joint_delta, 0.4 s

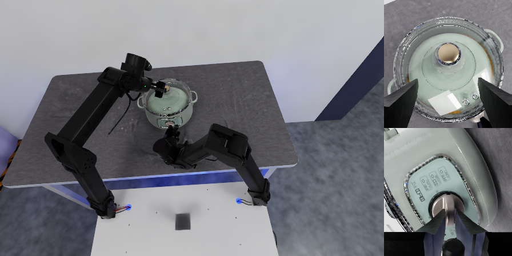R joints 65 119 57 36 60 139, 328 45 85, 97 4 -22, -22 43 -88, 10. L joints -28 101 107 -54 0 0, 413 86 264, 58 -31 -75, -47 -88 0, 67. Camera -199 -40 860, 55 -2 -83, -7 -100 -3

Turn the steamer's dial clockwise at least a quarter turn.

R498496502490501505522 L500498499502500501501
